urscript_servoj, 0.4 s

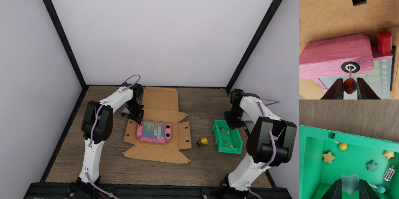R joints -13 101 80 -64 13 70, 321 -413 103, 1 -23 -97, -99 -11 1, 16. L joints -23 125 107 -74 18 -94, 362 102 77, -14 -26 -95, 95 -30 -6, 13. Camera -130 48 804, 68 0 -73, 2 -100 1
servoj([-0.2201, 1.7681, 1.3978, -1.1256, 0.2183, 1.2241]) # right
rq_move(208) # right
servoj([-0.3988, 2.1811, 1.8642, -1.2854, 0.3056, -1.6459]) # left
rq_move(218) # left

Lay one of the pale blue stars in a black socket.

rq_move(217) # right
servoj([-0.3998, 2.1691, 1.8552, -1.2751, 0.3045, -1.6381]) # left
rq_move(229) # left
